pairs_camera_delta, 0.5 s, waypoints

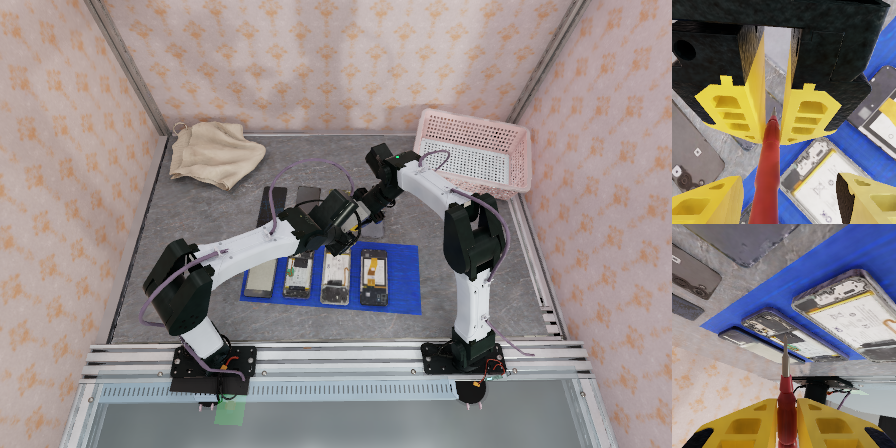R 32 -1 970, -66 57 48, 56 81 -18, 10. L 13 18 933, 30 -1 95, 64 74 -20, 47. Camera 945, 2 -50 -86

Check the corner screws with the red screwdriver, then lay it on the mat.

R: position x=+0 y=-2 z=-3 rotation rx=+0.4 ry=-0.2 rz=+0.1 grip=-10 | L: position x=+4 y=-10 z=+0 rotation rx=+1.5 ry=+1.8 rz=-1.6 grip=-1
